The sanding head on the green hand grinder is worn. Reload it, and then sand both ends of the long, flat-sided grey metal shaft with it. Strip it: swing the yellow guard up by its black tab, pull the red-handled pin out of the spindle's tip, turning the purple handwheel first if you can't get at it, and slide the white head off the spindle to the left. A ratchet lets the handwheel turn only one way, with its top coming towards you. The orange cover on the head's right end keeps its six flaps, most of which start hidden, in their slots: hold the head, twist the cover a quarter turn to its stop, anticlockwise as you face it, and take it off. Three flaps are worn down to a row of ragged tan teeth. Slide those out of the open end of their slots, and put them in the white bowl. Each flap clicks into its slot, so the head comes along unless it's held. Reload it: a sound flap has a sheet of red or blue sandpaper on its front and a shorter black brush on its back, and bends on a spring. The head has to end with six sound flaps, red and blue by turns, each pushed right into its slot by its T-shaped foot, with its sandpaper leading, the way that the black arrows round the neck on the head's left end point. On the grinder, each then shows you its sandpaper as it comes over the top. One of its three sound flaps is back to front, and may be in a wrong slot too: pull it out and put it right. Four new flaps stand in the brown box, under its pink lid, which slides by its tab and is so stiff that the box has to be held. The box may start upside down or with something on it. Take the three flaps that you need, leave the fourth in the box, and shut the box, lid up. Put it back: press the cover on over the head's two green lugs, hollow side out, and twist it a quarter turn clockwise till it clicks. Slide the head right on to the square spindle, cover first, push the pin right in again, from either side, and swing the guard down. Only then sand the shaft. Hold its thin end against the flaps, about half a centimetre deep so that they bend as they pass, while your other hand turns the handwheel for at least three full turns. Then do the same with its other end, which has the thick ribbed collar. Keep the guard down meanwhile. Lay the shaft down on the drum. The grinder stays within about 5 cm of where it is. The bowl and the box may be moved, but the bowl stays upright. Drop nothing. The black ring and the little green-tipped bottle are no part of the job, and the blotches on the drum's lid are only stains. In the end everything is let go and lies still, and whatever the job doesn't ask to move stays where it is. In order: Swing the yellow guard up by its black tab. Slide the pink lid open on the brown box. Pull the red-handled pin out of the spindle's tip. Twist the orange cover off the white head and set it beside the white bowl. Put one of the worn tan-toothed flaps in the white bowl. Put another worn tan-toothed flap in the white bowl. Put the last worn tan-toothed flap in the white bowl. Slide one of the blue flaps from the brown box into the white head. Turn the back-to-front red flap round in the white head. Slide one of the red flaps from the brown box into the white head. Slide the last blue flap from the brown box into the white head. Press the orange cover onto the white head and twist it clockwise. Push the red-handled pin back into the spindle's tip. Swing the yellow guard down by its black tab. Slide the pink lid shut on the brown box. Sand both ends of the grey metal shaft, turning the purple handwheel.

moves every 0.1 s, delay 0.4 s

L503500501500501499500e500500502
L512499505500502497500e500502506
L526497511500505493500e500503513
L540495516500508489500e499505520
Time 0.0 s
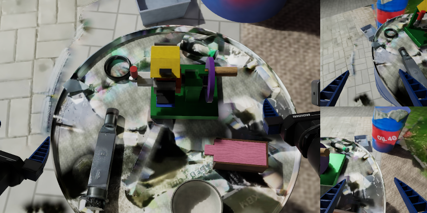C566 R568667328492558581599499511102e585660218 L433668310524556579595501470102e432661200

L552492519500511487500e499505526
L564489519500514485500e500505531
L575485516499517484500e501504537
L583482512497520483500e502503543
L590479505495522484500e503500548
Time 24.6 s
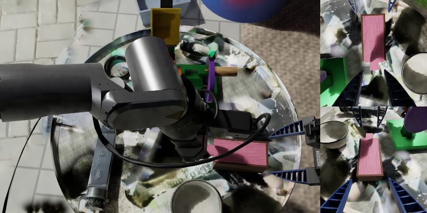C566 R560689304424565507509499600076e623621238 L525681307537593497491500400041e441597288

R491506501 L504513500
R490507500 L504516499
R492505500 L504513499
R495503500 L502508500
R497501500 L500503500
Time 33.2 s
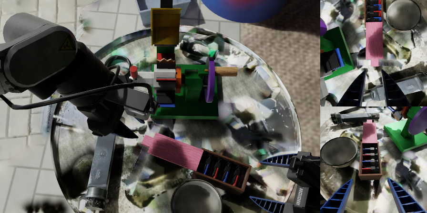C566 R550683289429564528537500593073e631606219 L489675314547586482465500406031e415599277

L501484503501498497500
L502484502500498497500
L502484502500498497500
L501485504500497495500
L500487506500496494500
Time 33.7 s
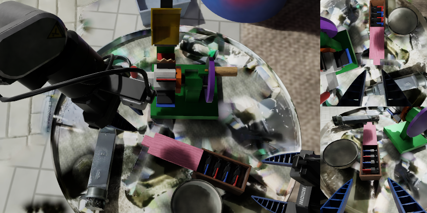C566 R550681289429564528536499593073e631604219 L489667315550585484468501405031e413596276

L499489507499495494500
L499489507499494494500
L499492510500492492500
L498495512500491490500
L498498509499493491500
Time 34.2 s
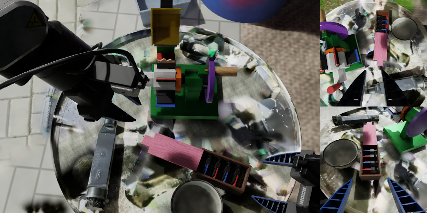C566 R550681289429564528536499593073e631604219 L488660318557581487474503404031e410595274

L497499510499492491500
L497499512499490490500
L497500510499492491500
L498500510500492491500
L497499513499490490500
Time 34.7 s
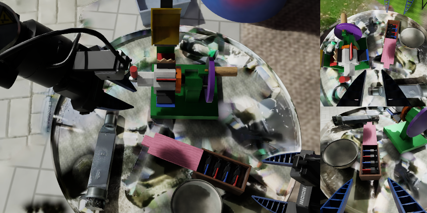C566 R550681289429564528536499593073e631604219 L487657323570572496488506401031e406597270

L497500510499492491500
L497500510499492491500
L497500511499492491500
L497500511499492491500
L500500506500495494500
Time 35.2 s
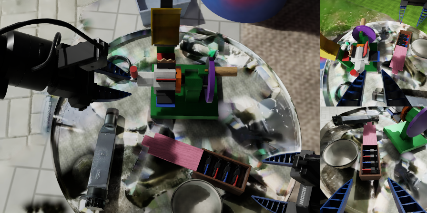C566 R550681289429564528536499593073e631604219 L485657330581559508505506400031e402602266

L500503504500496496500
L501503505500496495500
L501503503499497495500
L501503504499497495500
L501502506500496495500
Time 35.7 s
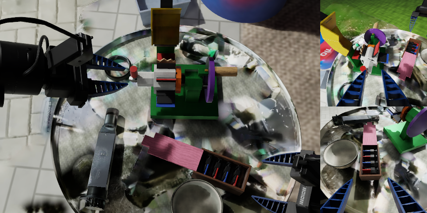C566 R550681289429564528536499593073e631604219 L483657335586548518518504402031e400607263

L500503505499496496500
L500502503499497497500
L501502502500498497500
L502503501
L502504502500499498500
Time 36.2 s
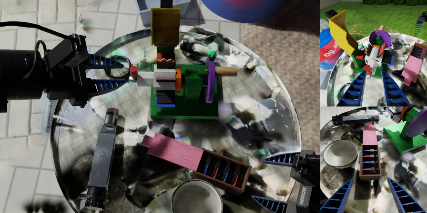C566 R550681289429564528536499593073e631604219 L482659337588541524525502403031e399611261

L502503502
L501503502499498498500
L501502501
L502502501500499498500
L502502502500499497500
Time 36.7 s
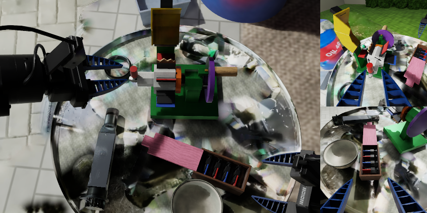C566 R550681289429564528536499593073e631604219 L482661339588539526528501404031e400614261

L501503502
L501503501500499498500
L502503502500498498500
L502503502
L502501500
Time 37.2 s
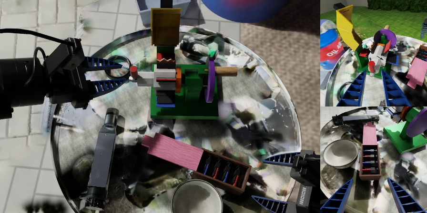C566 R550681289429564528536499593073e631604219 L481663340589536529531500405031e400616260

L502499500
L502498500
L502498500
L502498500
L503498500
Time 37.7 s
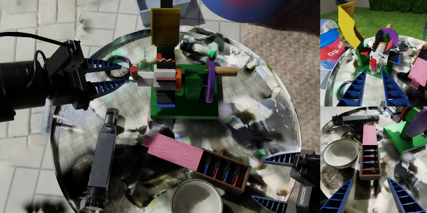C566 R550681289429564528536499593073e631604219 L481665340589535530533499405031e401618260

L503498500
L502499500
L502499500
L502498500
L502498500
L502499500
L502499500
L503499501500503498500
L505500503500505497500
L507499506501506497500
L507499506501508497500
L510501506500505498500
L514502505
L516503502
L512502502
L507501500
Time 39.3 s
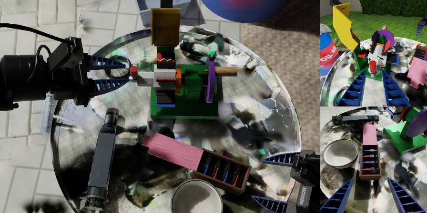C566 R550681289429564528536499593073e631604219 L483666342593531521523498403031e407622265

L503500500
L502500500500500500470
L502500499500500500470
L502500499500500500484
L502499499500501499486
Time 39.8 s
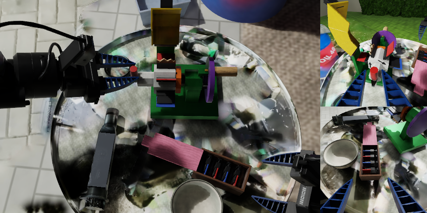C566 R550681289429564528536499593073e631604219 L488667343593531521522498403031e410623268

L502499499500501499486
L502500499500500500486
L502499499501500502490
L503498499501500503490
L502492499
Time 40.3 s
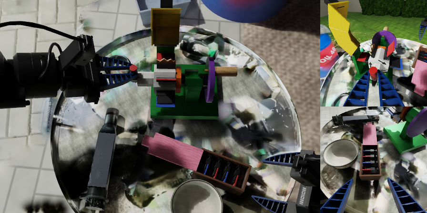C566 R550681289429564528536499593073e631604219 L487667343593531521523498403015e410623268

L502486499
L502482499
L502483499
L502483499
L502483500
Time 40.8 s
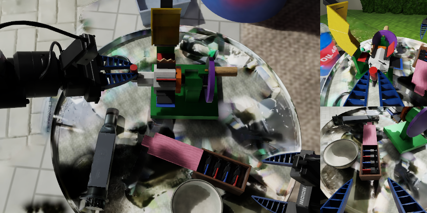C566 R550681289429564528536499593073e631604219 L488665343592533522523500403015e409621267

L497488501
L490495501
L486499501501501500490
L487500501
L488503501502503504490
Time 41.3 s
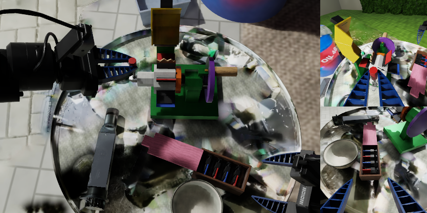C566 R550681289429564528536499593073e631604219 L487658343592533521523500403015e406617267

L489507500503506508490
L493504501503505507490
L496507501505507509490
L495511500506511512490
L499505501504507507490
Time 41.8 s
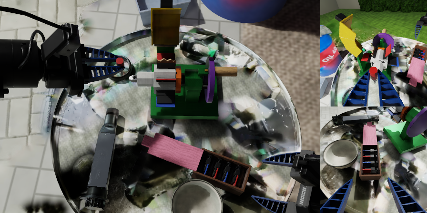C566 R550681289429564528536499593073e631604219 L480659343591537519519503402015e406616267

L499505502504506508490
L496512500506510513490
L499505501504507508490
L499505501504507508490
L495511500506510512490
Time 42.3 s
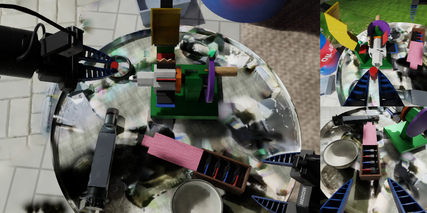C566 R550681289429564528536499593073e631604219 L477663343586550510505512401015e411613272

L499506501504506507490
L498506501504506508490
L495511500506510512490
L499505500504507508490
L499506500504507508490
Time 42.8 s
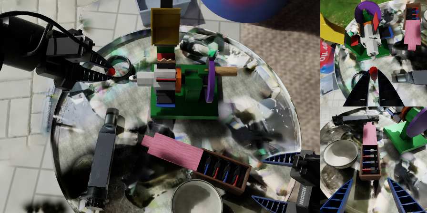C566 R550681289429564528536499593073e631604219 L475668343576565503487520403015e416610277

L496511500506510512490
L500506500504507508490
L499506500504507508490
L495511501506510512490
L496512501506512514490e510488506
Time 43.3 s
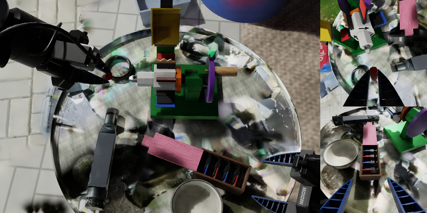C566 R550681289429564528536499593073e631604219 L472673343564577500471524407015e419607279

L496511500506512514490e509487506
L499506500504507509490
L498507500504507508490
L495510500506510512490
L499506499504508508490
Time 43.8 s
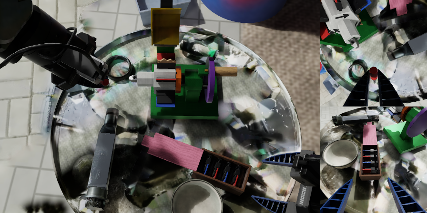C566 R550681289429564528536499593073e631604219 L468679343546589498451524416015e423604281

L500506500504508508490
L495511501506510512490
L500507499504507508490
L499506499504507508490
L496509501505509511490
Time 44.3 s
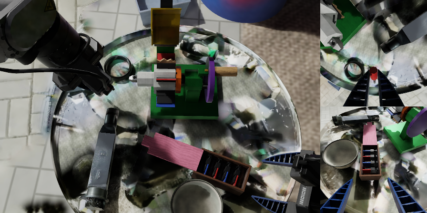C566 R550681289429564528536499593073e631604219 L466683344530595500437520425015e425601283

L499507500503507508490
L500506499503507507490
L497507500505508509490
L498508500504508509490
L501504500502505505490
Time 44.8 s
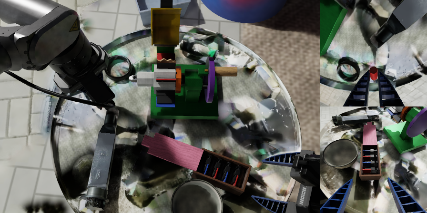C566 R550681289429564528536499593073e631604219 L463688344513599505424513436015e427599283

L501504500502504504490
L499505500503505505490
L500506499503506506490
L500505499503505506490
L501504499502503503490
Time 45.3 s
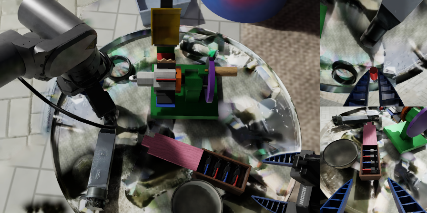C566 R550681289429564528536499593073e631604219 L461691344501599510417507445015e429599284

L502504500
L502504500500501501490
L501506499
L500506499500502501490
L500505499
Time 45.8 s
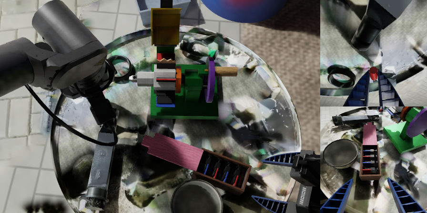C566 R550681289429564528536499593073e631604219 L460693344494599515413502451015e429599285

L501505499
L501506499
L500506499
L500506499
L501505499
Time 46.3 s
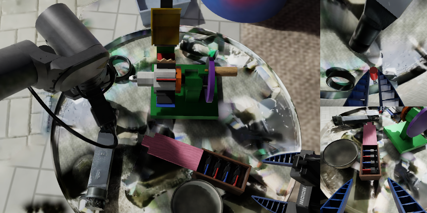C566 R550681289429564528536499593073e631604219 L460696344493599515412501453015e430600285

L501504499
L501502500
hold
hold
hold
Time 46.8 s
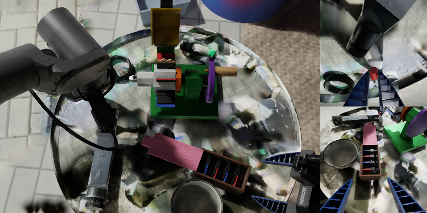C566 R550681289429564528536499593073e631604219 L460698344493599515412501453015e431601285

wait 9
L501501499500500501516
L501501499500500501516
L501500500500500500512
hold
hold
hold
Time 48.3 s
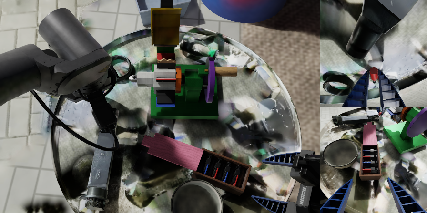C566 R550681289429564528536499593073e631604219 L460698344492599515412500453023e431601285

hold
L500493501
L500487500
L502484500
L502486500
L502486500500499499500
L503485500500498499500
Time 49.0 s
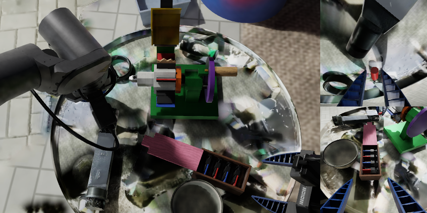C566 R550681289429564528536499593073e631604219 L460697344492599515412500452029e431601285

L504484501500498499500
L504485500500498499500
L503485500500497499519
L504485500499497499519
L505484500499497499510
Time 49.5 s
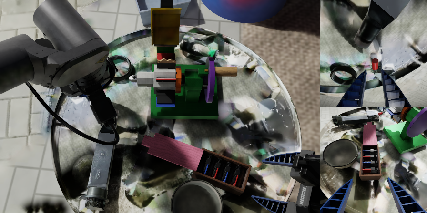C566 R550681289429564528536499593073e631604219 L461690344493599514413501451029e430597285

L504485501
L506486501500496498500
L507486500499493498500
L508486501499493498500
L509487501499494498500
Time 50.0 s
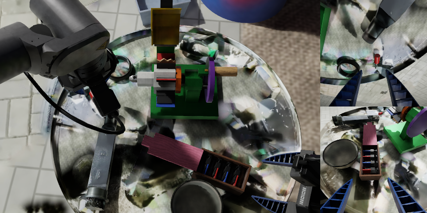C566 R550681289429564528536499593073e631604219 L462683344494599513416502446048e430593285

L510489500498492497500
L512489500498490496500
L512490500498490496500
L509492500499493498500e508491501
L510493500499492498500e509491501
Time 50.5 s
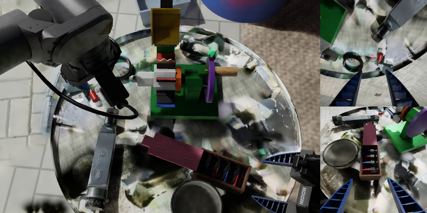C566 R550681289429564528536499593073e631604219 L466677344496599510423503437048e432591285

L510493500498490497500
L511493500498489496500
L513493500498488496500
L515493500497488496500
L513494500497490497500
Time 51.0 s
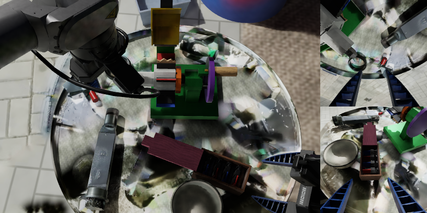C566 R550681289429564528536499593073e631604219 L471673343501600506435505424048e435588286

L513495500498489497500
L514496499498488496500e508493500
L513496499498490496500e507493500
L509496501498490498500
L510497500498491497500
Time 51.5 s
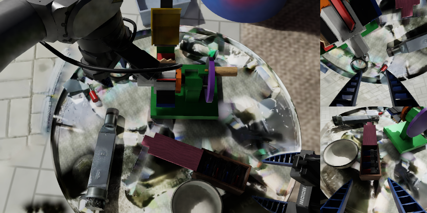C566 R550681289429564528536499593073e631604219 L477670343507600502453505412048e439589287

L510498499499492497500
L509498500499492497500
L508498499498494498500
L508497500498494498500
L507498499499494498500
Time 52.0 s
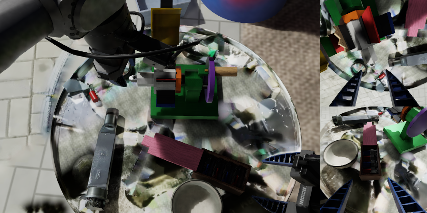C566 R550681289429564528536499593073e631604219 L483669343513599500471504404048e442587287

L506498499499495498500
L506497499499496498500
L505497500499496499500
L505498500499496499500
L504498500
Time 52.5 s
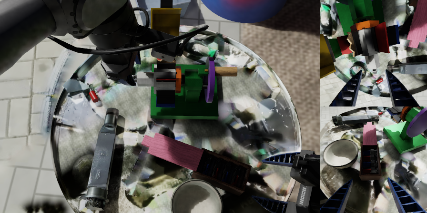C566 R550681289429564528536499593073e631604219 L487668343517598500483503402048e443588287

L507496500499495498500
L511493499498490497500
L510493500499493497500e503492499
L505496500e502493499
hold
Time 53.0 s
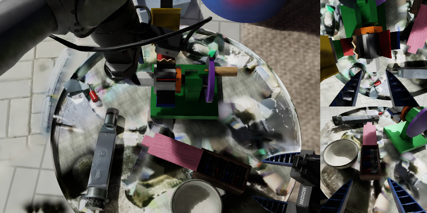C566 R550681289429564528536499593073e631604219 L489667342520598499490501400048e444587287

hold
hold
hold
hold
hold
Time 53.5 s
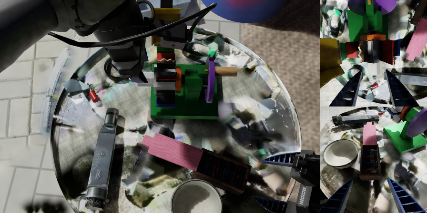C566 R550681289429564528536499593073e631604219 L492665343523597500498500400048e445586287

L502506500
L503512500
L502515499
L501515500
L502515500
L501512499
L501512500
L502514500
L501512499
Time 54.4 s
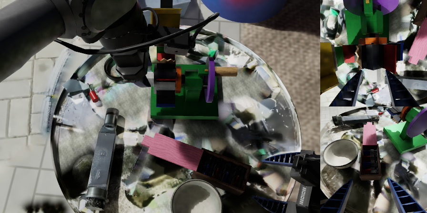C566 R550681289429564528536499593073e631604219 L494670342523597500497500400048e446588288

L499506500
L499502500
L499501500499499501460
L499501500499500501460
L499501500500500500466
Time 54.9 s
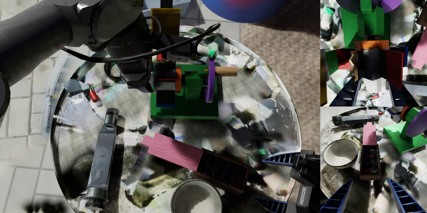C566 R550681289429564528536499593073e631604219 L495675342523597500498500400048e447591288

L499501500500500500471
L499501500500499500471
L500501500499499500471
L493501500
L487501500
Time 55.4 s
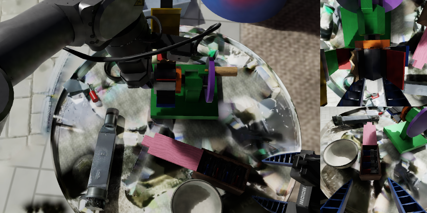C566 R550681289429564528536499593073e631604219 L495675342522597499498500400030e448591288

L484501500
L488501500
L487501500
L486501500
L484501501
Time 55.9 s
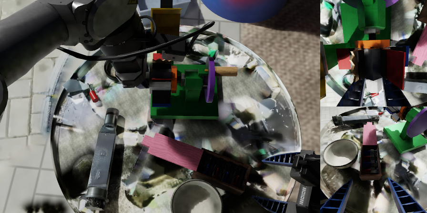C566 R550681289429564528536499593073e631604219 L492675342522597499498499400030e446591288

L486501500
L485501500
L485501500
L484501500
L485501500
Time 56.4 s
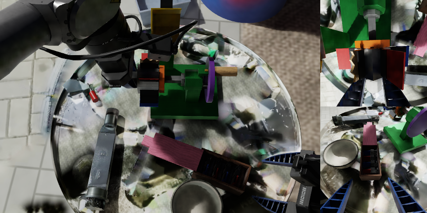C566 R550681289429564528536499593073e631604219 L485675343522597499498499400030e441591287

L485501500
L485501500
L484501500
L485501500
L485500500
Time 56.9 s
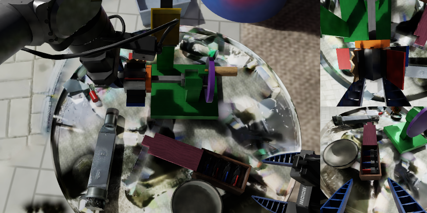C566 R550681289429564528536499593073e631604219 L478675343522597499498499400030e436590286

L485500500
L486501500
L487501500
L491500500
L493499499
